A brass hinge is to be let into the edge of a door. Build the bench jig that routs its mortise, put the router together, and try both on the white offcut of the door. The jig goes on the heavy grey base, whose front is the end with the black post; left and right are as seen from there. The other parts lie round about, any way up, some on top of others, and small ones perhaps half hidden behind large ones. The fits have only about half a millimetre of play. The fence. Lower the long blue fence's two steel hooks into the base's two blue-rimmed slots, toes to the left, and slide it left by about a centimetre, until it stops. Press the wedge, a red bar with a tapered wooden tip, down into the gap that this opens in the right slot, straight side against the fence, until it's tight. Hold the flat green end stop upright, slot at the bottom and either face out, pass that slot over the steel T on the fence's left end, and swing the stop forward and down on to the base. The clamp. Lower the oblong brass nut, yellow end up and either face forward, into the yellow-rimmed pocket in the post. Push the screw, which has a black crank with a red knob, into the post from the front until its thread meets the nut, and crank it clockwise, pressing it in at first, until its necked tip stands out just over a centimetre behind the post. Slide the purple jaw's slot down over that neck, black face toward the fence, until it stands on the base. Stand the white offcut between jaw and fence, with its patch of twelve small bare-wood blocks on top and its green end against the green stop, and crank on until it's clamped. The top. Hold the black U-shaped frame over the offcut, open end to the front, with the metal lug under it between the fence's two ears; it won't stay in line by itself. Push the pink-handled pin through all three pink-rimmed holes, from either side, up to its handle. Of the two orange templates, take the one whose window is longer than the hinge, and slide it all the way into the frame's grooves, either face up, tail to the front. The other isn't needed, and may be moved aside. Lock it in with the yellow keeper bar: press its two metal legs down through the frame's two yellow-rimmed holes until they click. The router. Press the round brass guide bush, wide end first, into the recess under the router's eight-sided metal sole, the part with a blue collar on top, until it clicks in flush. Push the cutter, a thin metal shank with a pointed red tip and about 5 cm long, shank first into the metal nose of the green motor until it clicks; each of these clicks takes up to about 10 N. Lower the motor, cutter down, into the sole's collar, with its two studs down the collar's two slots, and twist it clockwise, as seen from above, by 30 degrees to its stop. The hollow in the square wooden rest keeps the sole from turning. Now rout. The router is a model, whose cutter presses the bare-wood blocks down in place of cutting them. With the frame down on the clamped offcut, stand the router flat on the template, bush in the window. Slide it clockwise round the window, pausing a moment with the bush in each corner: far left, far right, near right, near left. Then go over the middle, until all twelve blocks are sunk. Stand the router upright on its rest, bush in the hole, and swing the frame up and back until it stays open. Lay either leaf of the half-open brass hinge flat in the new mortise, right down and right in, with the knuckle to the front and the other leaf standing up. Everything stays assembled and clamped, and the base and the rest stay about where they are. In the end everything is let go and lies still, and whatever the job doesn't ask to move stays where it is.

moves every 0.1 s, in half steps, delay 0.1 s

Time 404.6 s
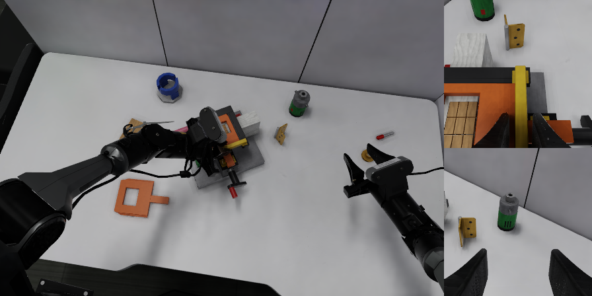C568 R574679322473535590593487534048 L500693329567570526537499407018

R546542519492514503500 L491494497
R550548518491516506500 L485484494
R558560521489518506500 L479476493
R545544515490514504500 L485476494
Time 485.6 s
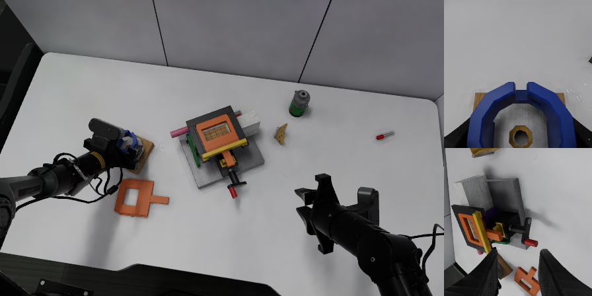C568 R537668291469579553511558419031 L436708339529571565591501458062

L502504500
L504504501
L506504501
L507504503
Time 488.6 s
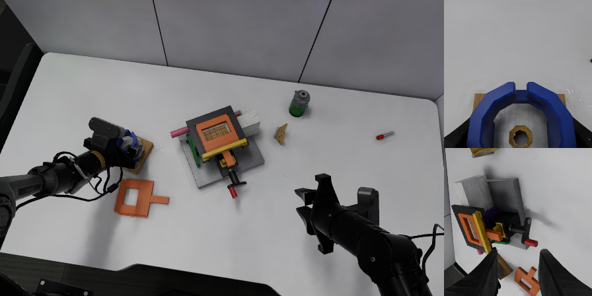C568 R537668291469579553511558419031 L436708339528572563591500458062

L497494494487500508490
L495496495491500508490
L495498497495500505490
L495500497497500505490
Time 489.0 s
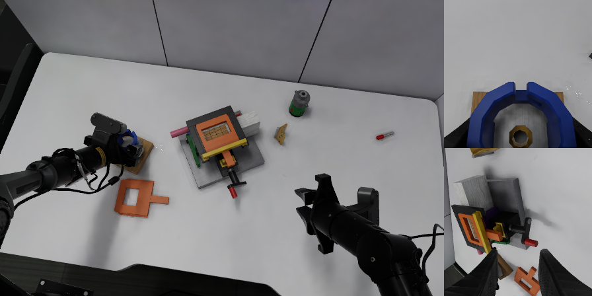C568 R537668291469579553511558419031 L436708339527577558591500458062

L495500497
L495502495
L495502497
L495502497
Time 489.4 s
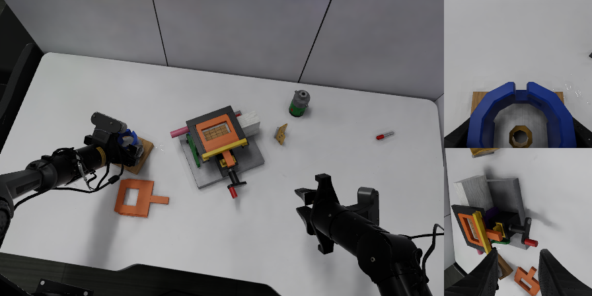C568 R537668291469579553511558419031 L436708339527577557590500457062

L495502495
L495502495
L495502497
L495502497
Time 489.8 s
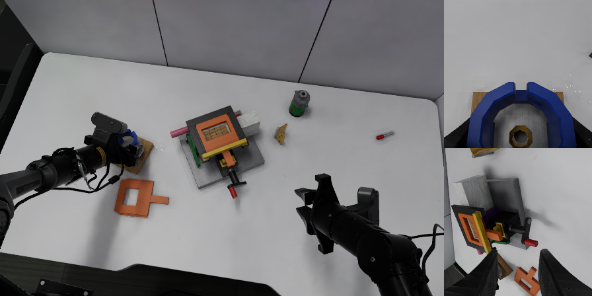C568 R537668291469579553511558419031 L436708339527577557590500457062

L495502497
L497502496
hold
hold
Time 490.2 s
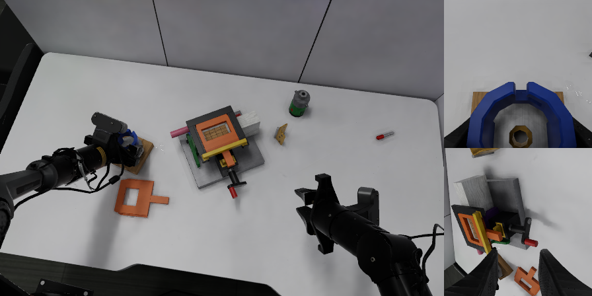C568 R537668291469579553511558419031 L436708339527578557590500457062

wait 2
L500496500
L502490502
L502488502
L503486504
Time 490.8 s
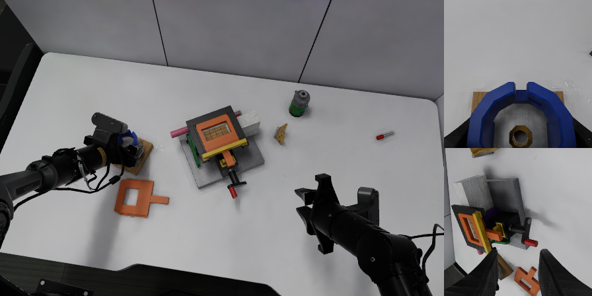C568 R537668291469579553511558419031 L436708338526578556591501458062

L499486504
L497486505
L498486502
L498486502504498497490
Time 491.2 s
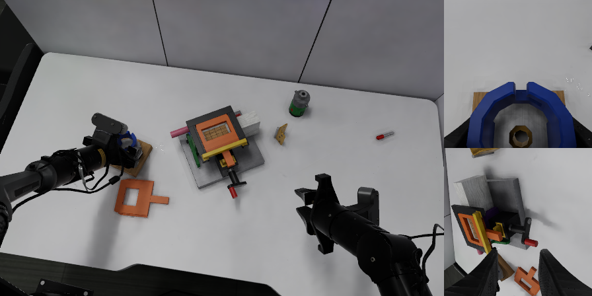C568 R537668291469579553511558419031 L435708337525580555590502457062

L501488504
L501492508
L504492510503498495490
L504492510
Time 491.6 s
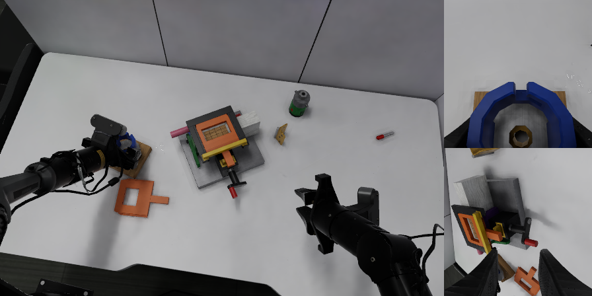C568 R537668291469579553511558419031 L435708337524580555591502458062

L504492510
L504492510
L504492510
L504492510
L504492510
L504492510
L503494508
L503494508
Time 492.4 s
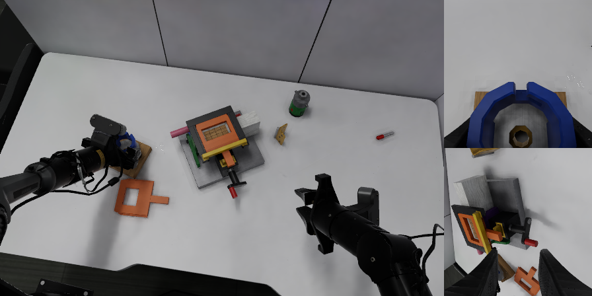C568 R537668291469579553511558419031 L435708337524579556591501459062

L505496505
L505496503
L504498501
hold
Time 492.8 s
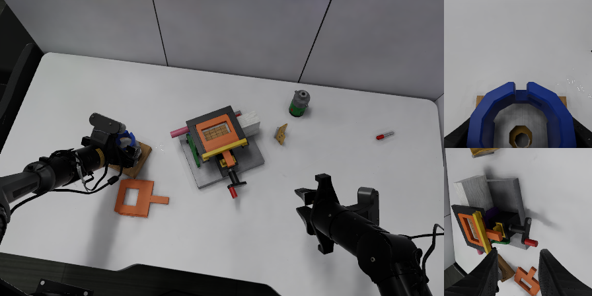C568 R537668291469579553511558419031 L435707338525579556591501459062

hold
L500498500
L498496500
L500492502
L501488506
L499482504
L496478503
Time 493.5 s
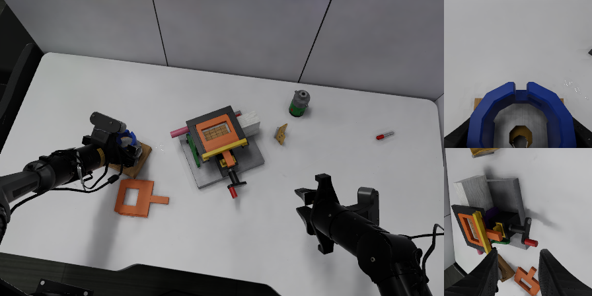C568 R537668291469579553511558419031 L435706338526579556591500458062

L494470501500496502490
L490464504
L499472533504500501490
L510482561510506500490
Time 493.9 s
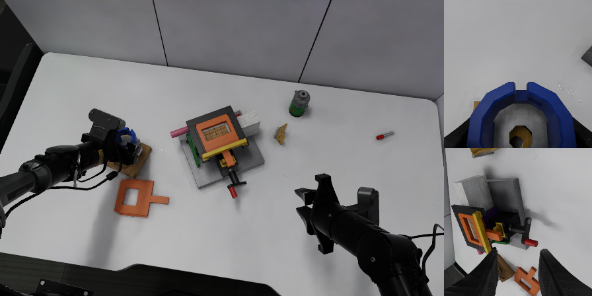C568 R537668291469579553511558419031 L436703338527579555590499457062

L520492580512510498490
L524504581512512496490
L523508579510512496490
L521508574510512496490
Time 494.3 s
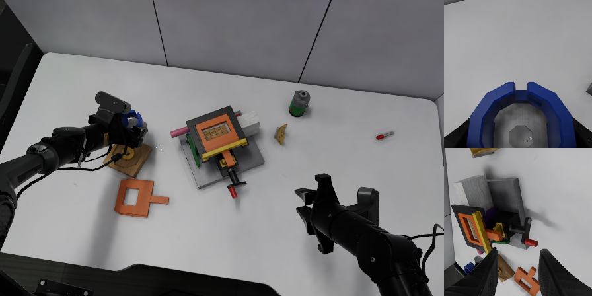C568 R537668291469579553511558419031 L440701351532575558587500451062

L514504557508508497490
L509514541506506499490
L507522529506506501490
L504526526504504499490
